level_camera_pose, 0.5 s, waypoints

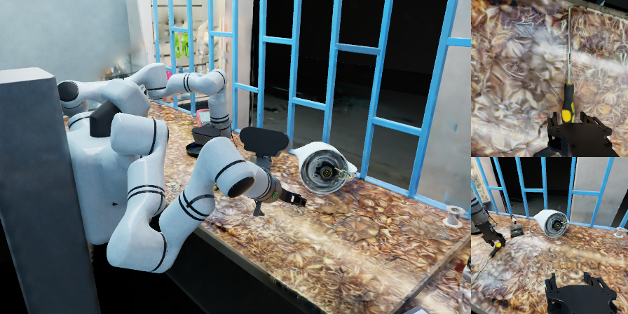R 119 418 745, 39 57 72, 88 0 -47, 62. L -27 533 1109, 11 98 15, -83 1 56, 55. Camera 559, 0 39 92, 100 0 0
R530605436539557572588500453062 L493633527511598515417501556055

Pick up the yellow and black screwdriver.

L493636527510598515417501556000
